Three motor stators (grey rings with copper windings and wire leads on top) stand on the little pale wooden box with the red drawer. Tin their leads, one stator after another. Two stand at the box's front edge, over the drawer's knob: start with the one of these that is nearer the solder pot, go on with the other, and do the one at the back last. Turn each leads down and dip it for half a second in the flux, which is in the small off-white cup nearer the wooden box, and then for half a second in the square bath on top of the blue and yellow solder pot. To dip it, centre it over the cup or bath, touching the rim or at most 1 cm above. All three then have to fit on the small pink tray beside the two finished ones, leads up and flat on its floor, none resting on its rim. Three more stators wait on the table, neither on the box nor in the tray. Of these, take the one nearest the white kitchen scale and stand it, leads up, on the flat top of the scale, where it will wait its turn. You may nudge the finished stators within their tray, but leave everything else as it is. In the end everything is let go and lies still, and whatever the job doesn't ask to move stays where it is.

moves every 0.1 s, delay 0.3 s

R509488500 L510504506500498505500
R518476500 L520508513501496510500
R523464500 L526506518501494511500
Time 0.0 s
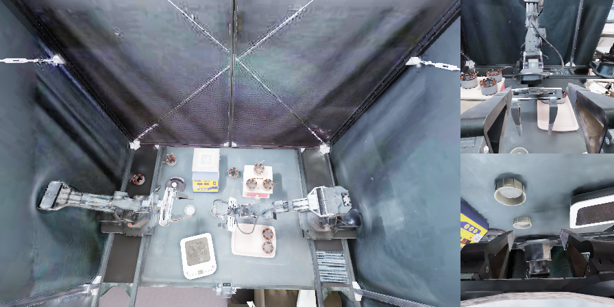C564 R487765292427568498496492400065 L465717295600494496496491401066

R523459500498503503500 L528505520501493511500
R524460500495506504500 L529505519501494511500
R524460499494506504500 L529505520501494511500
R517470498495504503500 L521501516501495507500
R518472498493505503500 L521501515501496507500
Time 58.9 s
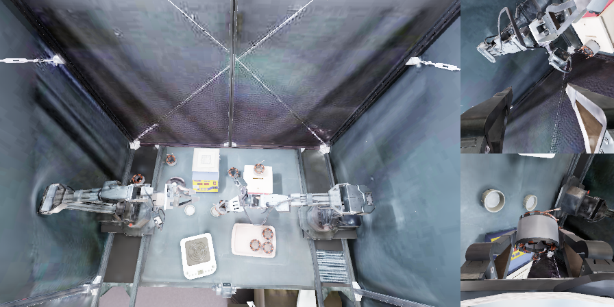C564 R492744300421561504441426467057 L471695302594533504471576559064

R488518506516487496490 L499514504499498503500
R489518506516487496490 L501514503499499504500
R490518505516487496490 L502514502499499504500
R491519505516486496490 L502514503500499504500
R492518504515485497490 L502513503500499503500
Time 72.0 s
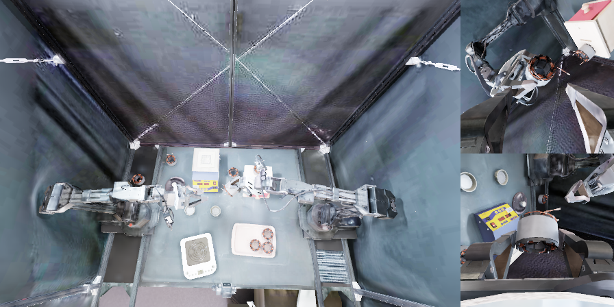C564 R503709313415551515450414506057 L480704304593536506468575558064

R498510486482506505490 L512500500
R497511491488504502490 L508497500
R496511494489504502490 L507497501
R493513496486506503490 L507497501
R494514497489505502490 L506496501
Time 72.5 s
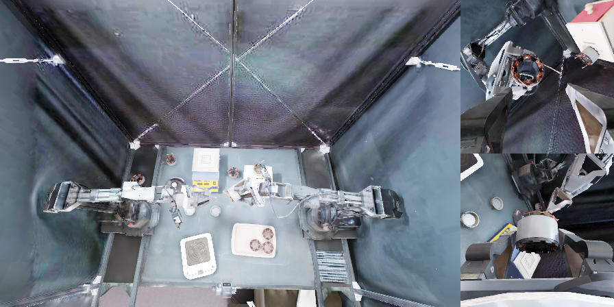C564 R505708307411544511463415537057 L486706305593536506468575558064

R494515497489504502490 L505496500
R493518497485506502490 L506496501
R492518498482507504490 L506497500
R493518498482507504490 L506496500
R495517497488504501490 L504495501
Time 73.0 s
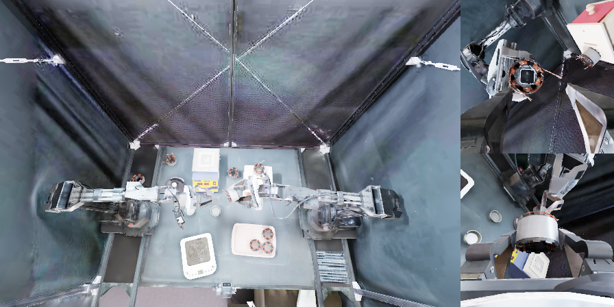C564 R503707306408538512476424560057 L489707305593536506468575558064

R497517497496500498490 L502495500
R498516497500499497490 L501494500
R498516497500499497490 L501494500
R498517497500499496490 L501495500
R498517497500499496490 L500495500
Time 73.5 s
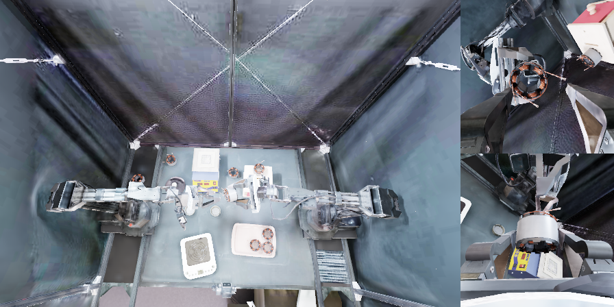C564 R502708307407534512485433573057 L490708305593536506468575558064

R498511497 L500494500
R499508498 L500496500
R499504500 L500498500
hold
hold
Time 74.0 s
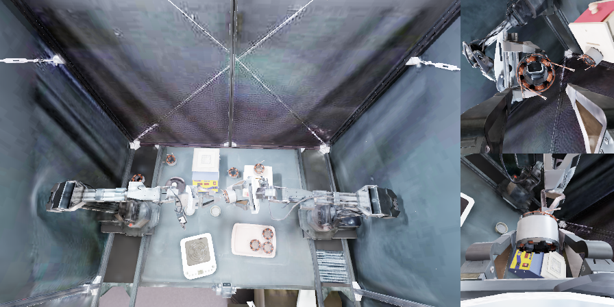C564 R501711306408537512483434573057 L491707305593535506468575558064

L499498500
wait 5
L511504501501501501500
L521509502
L530514503
L532514504
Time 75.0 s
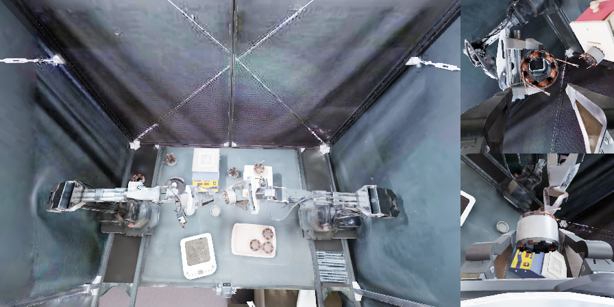C564 R501712306408537511483434573057 L491706305594535505469575558064

L526511504
L520509504
L511505504
L505502502
L502502502
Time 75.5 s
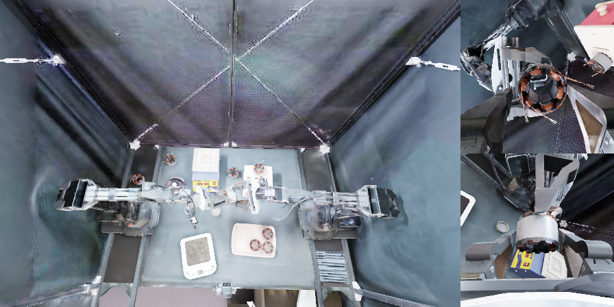C564 R501712306408537511483434573057 L503711305593535505469575558064

L502501503
L502501503
L501501503
L501501503501499501479
L500501502501499500479
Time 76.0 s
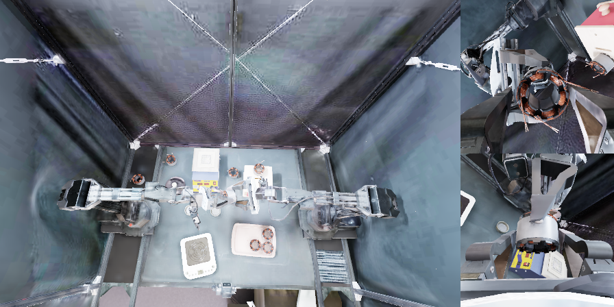C564 R501712306408537511483434573057 L504711305593535505469575559064

L501498499501500499488
L500500500501501500488
L500499499501501500488
R500499500500500500514
R500500500500500500509
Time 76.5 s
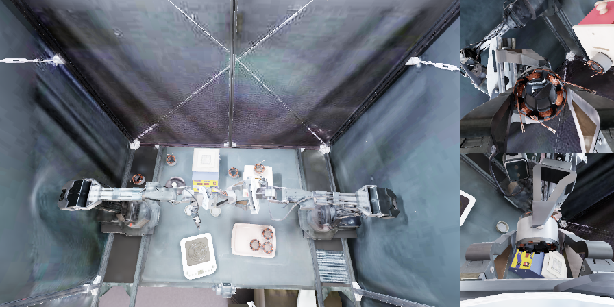C564 R501712306408537511482434573057 L504712306593536506468574559057

R500500500500500500507
hold
hold
hold
R514494499 L492503501497498501490
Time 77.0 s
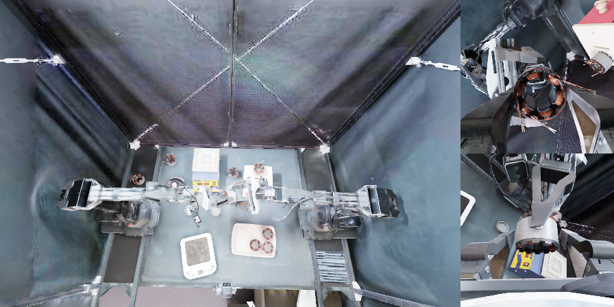C564 R501712306408537511483434573065 L504712306593536506468574560057

R528488496 L484507500495498501490
R532490496 L480510500495498502490
R534491495 L487514495492497505490
R536493494501499497500 L496517490488497507490
R532494493501499497500 L500518488488498507490
R532494492502498497500 L506517487487497508490
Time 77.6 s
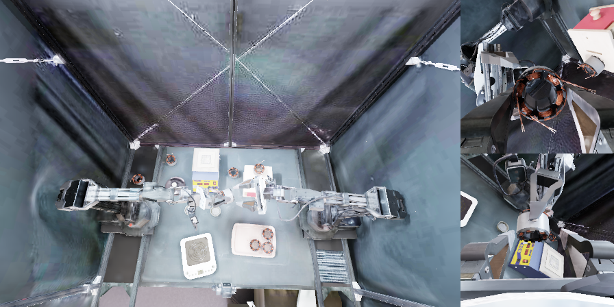C564 R510705305407535512484434573065 L500714306592539506464577552057

R533494489502497497500 L511516486485496508490
R528496491501498497500 L510514488488497507490
R528496491501497496500 L512514486487495509490
R529496490502497495500 L515516485484493511490
R528494490502497495500 L518516481483493512490
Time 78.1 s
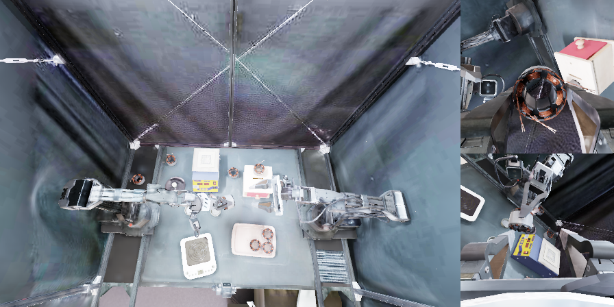C564 R524698302407535511483433572065 L502721301587549502454581536057

R525493490502497496500 L519516482484492512490
R521492491501497497500 L519515482484490512490
R518492493502497497500 L519515482484489512490
R515494494502497497500 L518516482486489512490
R513495494502497497500 L518515483486489513490
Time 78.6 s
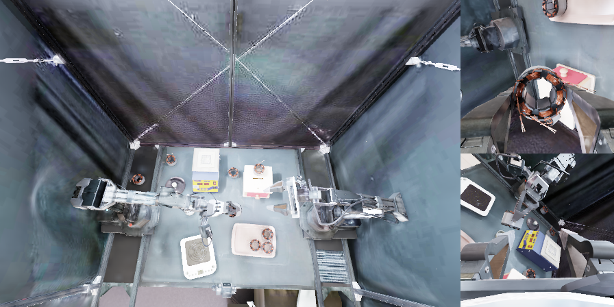C564 R538693298408538507477432570065 L510729293577564497436577505057

R510497495502498497500 L518515483487488513490
R508497495502498497500 L517516483487487513490
R506498496502497497500 L516517484489486512490
R505499497502498497500 L515517484489486512490
R504499499502499497500 L514519486490485512490
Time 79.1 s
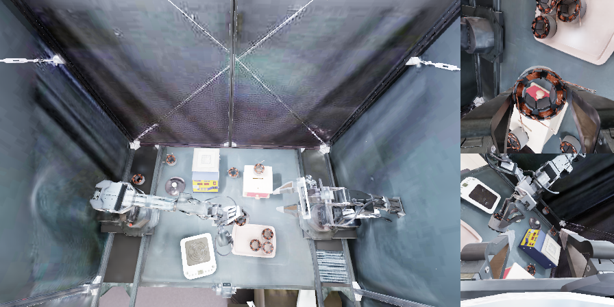C564 R544690296409540505474431568065 L518737286565576494425562478057

R503500499502499497500 L513519487491485512490
R502500498501498497500 L511520489492484512490
R501500498502498497500 L509522491492484512490
R499502500502499498500 L506521493493483511490
R498503501 L504522495493482510490
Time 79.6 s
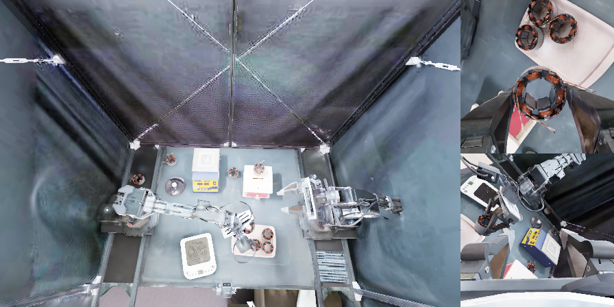C564 R548688294409542503470430565065 L525749279548588494424538447057

R497503501 L502519498493482506490
R496504501 L501515499493482503490
R496503501 L501511500493483501490
R496504501 L500510501493482500490
R496505501 L498510500493482500490
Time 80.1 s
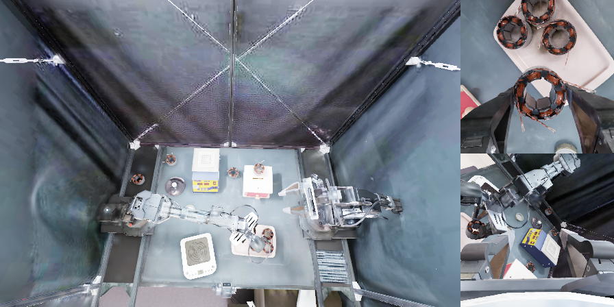C564 R548687294409542503470430564065 L527760276536593495437521425057

R497503501 L497509501494483501490
R498502500 L497505502496489501490
L497503502496489501490
L497504502495486501490
L497503502496490501490
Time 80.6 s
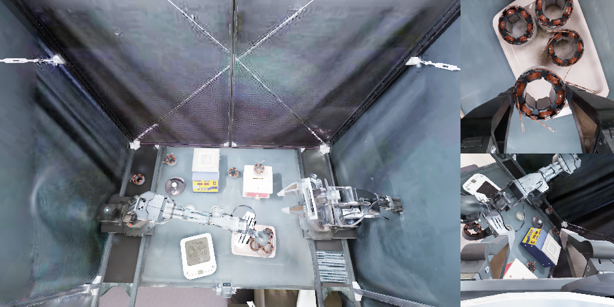C564 R548688294410543503469430564065 L528766276536593495460510409057

L497502503496489500490
L497503505496486501490
L497503504497491501490
L497502504500497500490
L497499504
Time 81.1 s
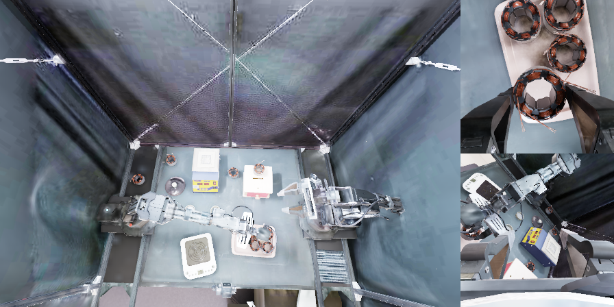C564 R547688294410543503469430564065 L528769275536593494482501402057

L497498504
L497497504
L497497503
L497497504
L498496503
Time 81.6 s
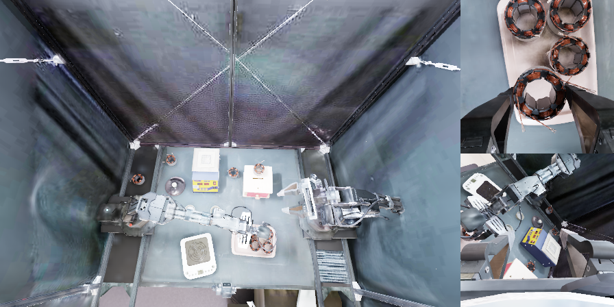C564 R547688294410543504469430564065 L528770275536593495485500401057

L499493502
L500494502
L501493501
L501492501
L500494501
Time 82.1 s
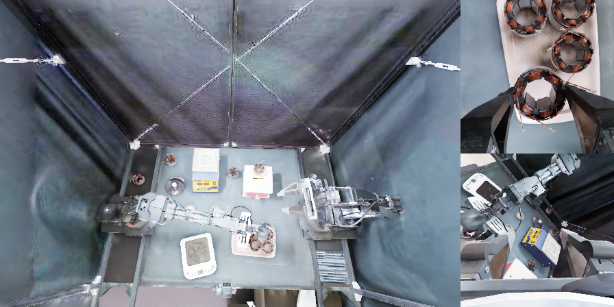C564 R547688294410543504469430564065 L527772276535594495485501401057

L501495501
L501498501
hold
hold
hold
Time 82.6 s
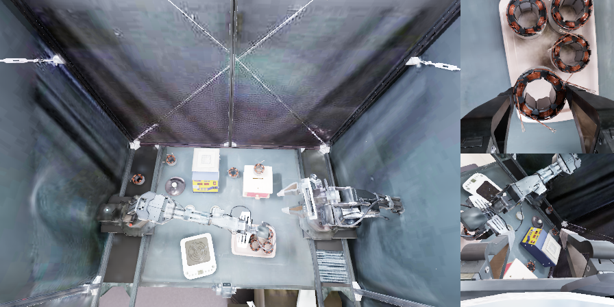C564 R547688294410543504469430564065 L527770276536593495485501401057

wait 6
L501515501
L500531500
L499530500
L496536501500500503490
L496539501500500503490
L495538501500500504490
L495532502500500503490
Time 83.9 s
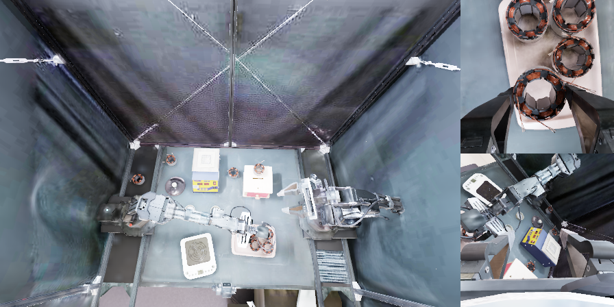C564 R547688294410543504469430564065 L528774276539592495484501401057

L495525502500500503490
L496520502500499503490
L495518501500499504490
L495517502500499504490
L495516501500499503514
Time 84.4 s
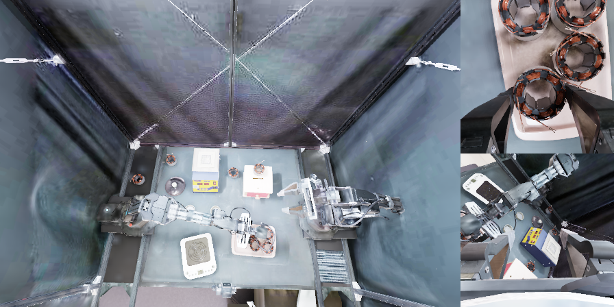C564 R547688294410543504469430564065 L528780276539592494484501401057

L496515501500499503509
L496513501500499503506
L496511501
L498506501
L498503500
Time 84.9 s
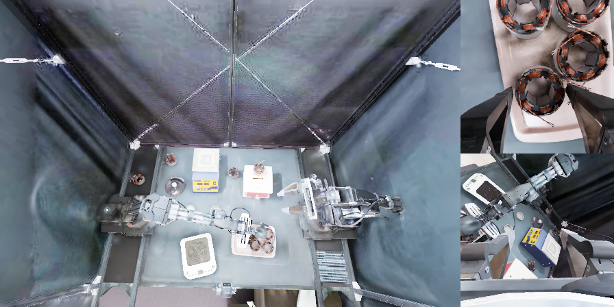C564 R547688294410543504469430564065 L528782276537593495484501401064

L496482501
L492462502
L492442510500498497500
L495429517500497494500
L497436533499493493500
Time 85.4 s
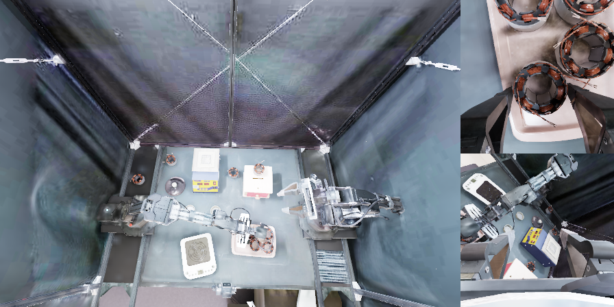C564 R547688294410543504469430564065 L525782276534594495485500401064

L498446545499491493500
L500460548500490493500
L501470545500491494500
L502475539500492495500
L502481524500495496500
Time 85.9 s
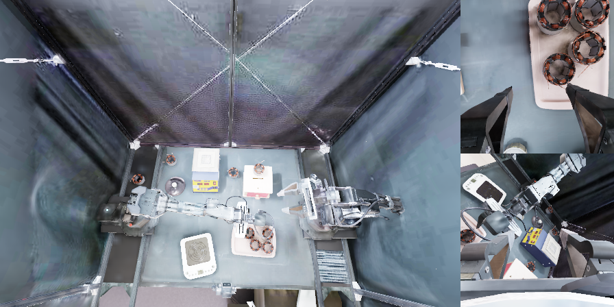C564 R547688294410543503469430564065 L524761288540591497493500400064

L503481525501495496500
L504477530501494495500
L505473537501493493500
L504475528500494494500
L505476528501495494500
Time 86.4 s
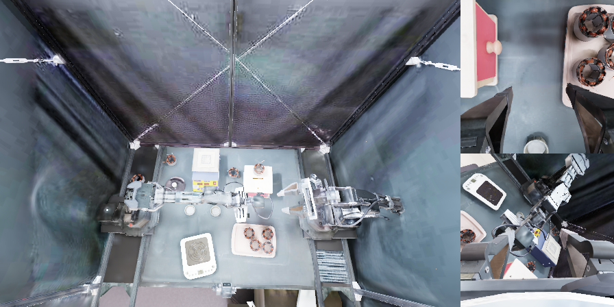C564 R547688294410543503469430564065 L525756303543590502504500400064

L506474529501495494500
L506472536501493493500
L504476529501494494500
L505477529501495494500
L506475530502495494500
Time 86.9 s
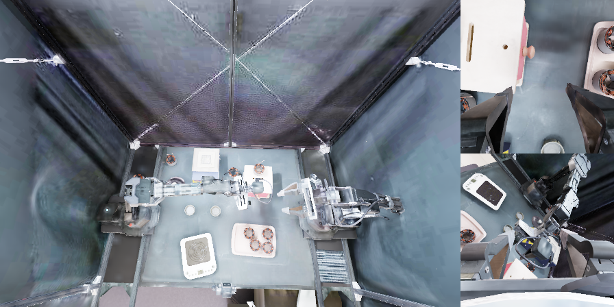C564 R547688294410543503469430564065 L526751317547588507514500401064

L507474535502494494500
L504480527501495495500
L505486529501495496500
L507488530502495496500
L508489533502494496500
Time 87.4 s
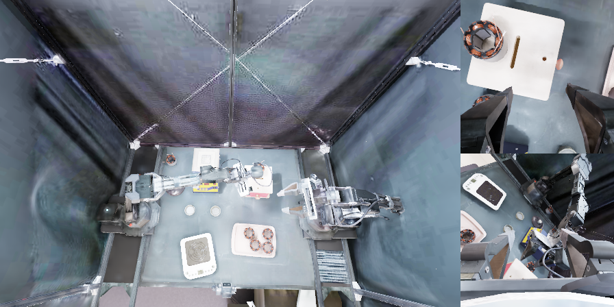C564 R547688294410543503469430564065 L527744331552585513524500403064

L506491530501495497500
L507499521501497497500
L509505513501498497500
L510507508501499497500
L509505507502500497500
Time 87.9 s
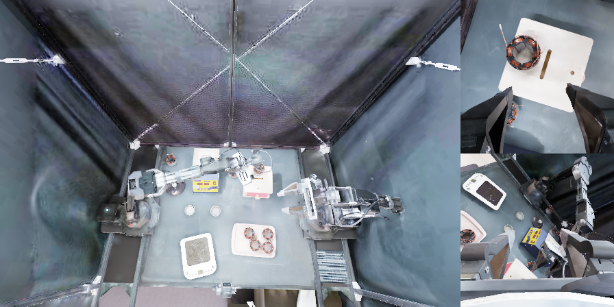C564 R547688294410543503469430564065 L529741345554582518532500405064

L508503506
L507502506501500498500
L506502506
L507501505501500498500
L507501505
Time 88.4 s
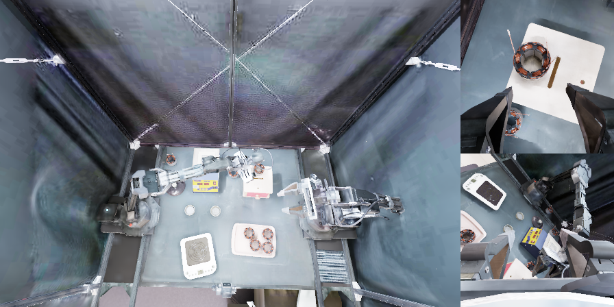C564 R547688294410543503469430564065 L531744347556581519533500406064

L506499505
L505496502
L504496501
L504495501
L503496500
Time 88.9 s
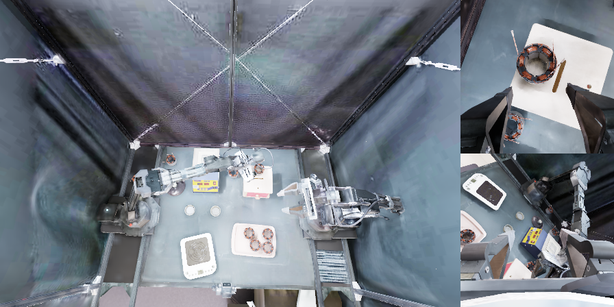C564 R547688294410543503469430564065 L533747349556581520534500406064

L503494501
L503496500
L502497500
L500500500
hold
hold
